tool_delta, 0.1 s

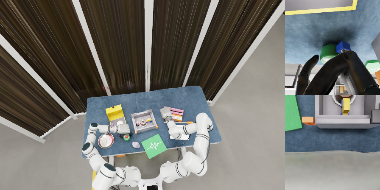R 147 1187 551, -28 96 -8, -26 0 97, 32, tips -18 96 111, -35 122 135, -30 86 77, -42 85 60, -61 80 54. L -172 1268 409, 13 86 -50, 97 0 25, 62, tips 13 85 124, 34 136 144, 31 83 84, 45 84 68, 61 80 58. Camera 1296, -2 83 55, 100 3 0

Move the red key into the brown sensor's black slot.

R512497499502501496500t500500499i500500500 L495501493500500500507t500500500i500500500l500500500
